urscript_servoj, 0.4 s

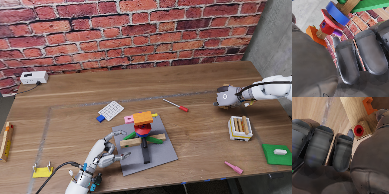R joints 5 -66 -72 -69 -98 41 -31, 613 -426 70, 49 -40 -77, -52 -85 11, 45, tips -62 -138 232, -59 -195 233, -26 -147 133, -5 -150 127, 11 -158 120. L joints 62 48 37 -85 -9 -50 17, 420 87 141, 6 -98 -20, 100 6 1, 74, tips -84 127 218, -84 214 217, -34 149 119, -14 153 120, 4 157 115. Camera 41 66 873, 64 -10 -76, -15 -99 0
servoj([0.0881, -1.1443, -1.2557, -1.1977, -1.7073, 0.7143, -0.5324]) # right
rq_move(132) # right
set_thumb([-0.062, -0.138, 0.232]) # right
set_index([-0.059, -0.195, 0.233]) # right
set_middle([-0.026, -0.147, 0.133]) # right
set_ring([-0.005, -0.150, 0.127]) # right
set_little([0.011, -0.158, 0.120]) # right
servoj([1.0844, 0.8359, 0.6468, -1.4808, -0.1499, -0.8693, 0.2944]) # left
rq_move(56) # left
set_thumb([-0.084, 0.127, 0.218]) # left
set_index([-0.084, 0.214, 0.217]) # left
set_middle([-0.034, 0.149, 0.119]) # left
set_ring([-0.014, 0.153, 0.120]) # left
set_little([0.004, 0.157, 0.115]) # left

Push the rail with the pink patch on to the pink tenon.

servoj([0.1251, -1.1236, -1.1944, -1.3419, -1.4528, 0.9006, -0.1401]) # right
rq_move(255) # right
set_middle([-0.026, -0.147, 0.132]) # right
servoj([1.2431, 0.8613, 0.5805, -1.5974, -0.0762, -0.8950, 0.4607]) # left
rq_move(90) # left
set_thumb([-0.081, 0.134, 0.218]) # left
set_index([-0.080, 0.206, 0.218]) # left
set_middle([-0.034, 0.149, 0.120]) # left
